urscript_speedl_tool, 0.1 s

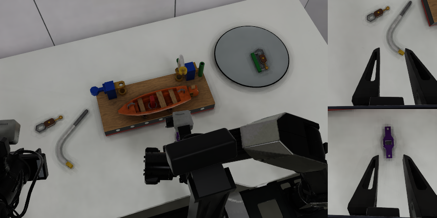R 49 835 326, -6 77 63, 98 -6 17, 31. L -285 716 258, -3 71 71, 100 -1 5, 34. Camera 902, 0 89 45, 100 0 0

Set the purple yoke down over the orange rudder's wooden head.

speedl(in_tool([-0.024, -0.006, -0.012, 0.06, 0.19, -0.28]), a=5) # right
rq_move(170) # right
speedl(in_tool([0.000, 0.000, 0.000, 0.00, 0.00, 0.00]), a=5) # left
rq_move(164) # left
